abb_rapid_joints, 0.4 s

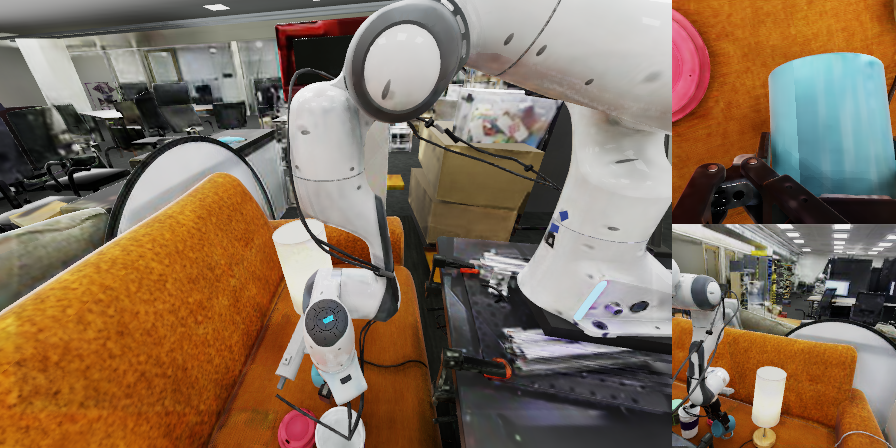R joints 11 71 -3 -109 -88 163 -75, 417 34 73, 7 -35 -93, -15 -93 34, 82. Camera 293 443 718, 23 -86 -46, -97 -24 -4
MoveAbsJ [11.0,70.8,-2.7,-108.6,-88.4,163.2,-75.2], vmax, fine, tool0;
g_MoveTo 81.8;

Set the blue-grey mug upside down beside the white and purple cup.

MoveAbsJ [-10.7,68.4,12.8,-114.1,-58.6,154.0,-114.1], vmax, fine, tool0;
g_MoveTo 41.5;
